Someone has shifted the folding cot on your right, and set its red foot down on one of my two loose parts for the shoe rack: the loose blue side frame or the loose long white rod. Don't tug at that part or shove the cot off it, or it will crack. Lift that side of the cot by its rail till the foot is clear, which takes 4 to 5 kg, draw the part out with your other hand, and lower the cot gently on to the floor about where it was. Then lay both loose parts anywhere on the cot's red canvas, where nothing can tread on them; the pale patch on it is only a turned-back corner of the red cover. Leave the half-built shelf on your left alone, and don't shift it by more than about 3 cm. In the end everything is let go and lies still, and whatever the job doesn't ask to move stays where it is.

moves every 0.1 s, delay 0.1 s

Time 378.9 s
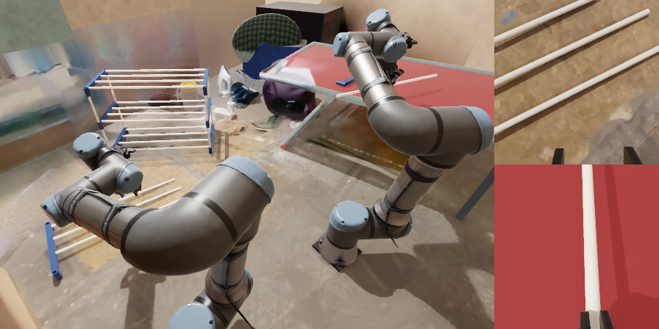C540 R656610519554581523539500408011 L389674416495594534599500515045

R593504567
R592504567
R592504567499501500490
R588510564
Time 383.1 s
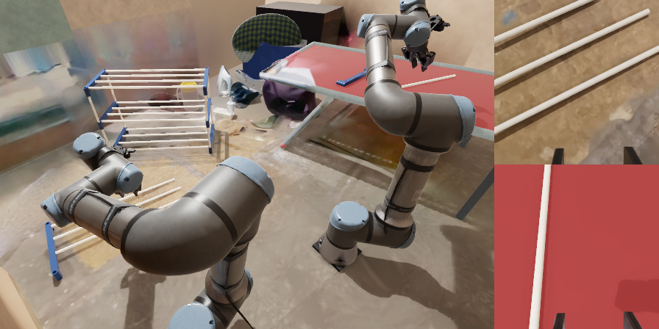C540 R683598527554581522538500408045 L389674416495594534599500515045

hold
hold
hold
hold
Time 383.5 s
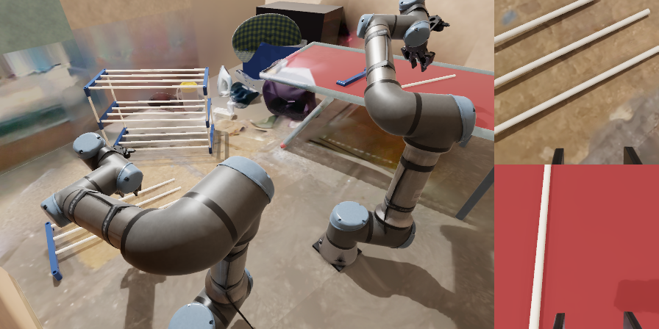C540 R682598527554581522538500408045 L389674416495594534599500515045

hold
hold
hold
hold
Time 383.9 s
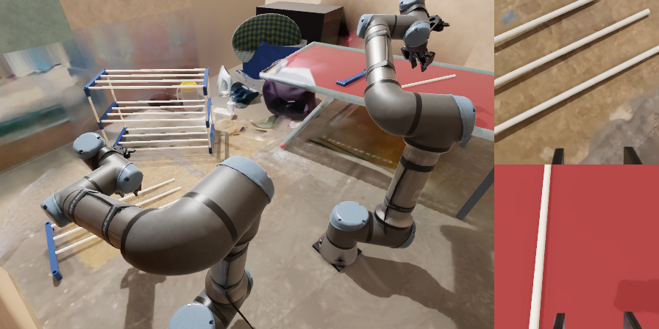C540 R682598527554581522538500408045 L389674416495594534599500515045

hold
hold
hold
hold
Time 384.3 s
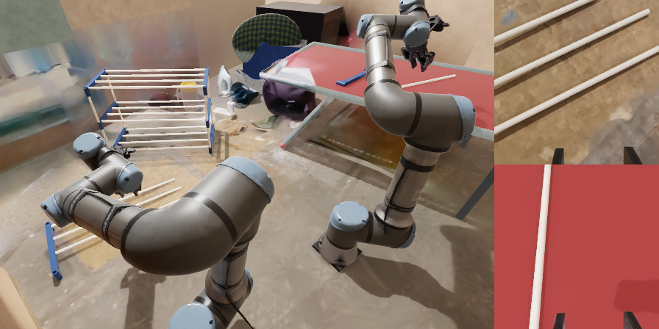C540 R683598527554581522538500408045 L389674416495594534599500515045

done
